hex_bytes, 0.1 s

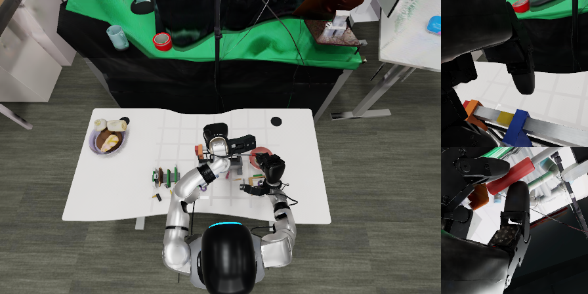R 141 895 378, -51 19 84, 5 -97 25, 12, tips -8 78 125, 2 99 124, -44 50 62. L -2 813 388, 11 99 -7, -14 -5 -99, 54, tips -17 -54 127, -18 -120 126, -52 -47 58. Camera 1077, -2 91 42, 100 2 0

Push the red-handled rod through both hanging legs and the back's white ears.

8067FF803800800800FFF8008008008008008008008008007E07FD81E8128207B863B7FE80D800800800800800800800
